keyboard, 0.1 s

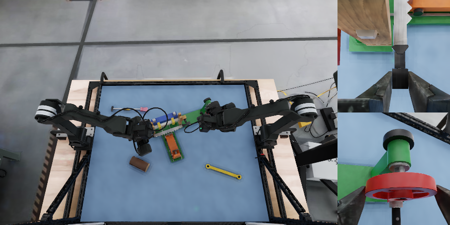R 213 924 435, -8 70 71, 91 -23 33, 72. L -122 966 309, 36 92 15, 34 2 -94, 16. Camera 1031, -1 91 42, 100 1 0

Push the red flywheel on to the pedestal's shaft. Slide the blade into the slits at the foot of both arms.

R> a1 w2 x41 L> w1 x16
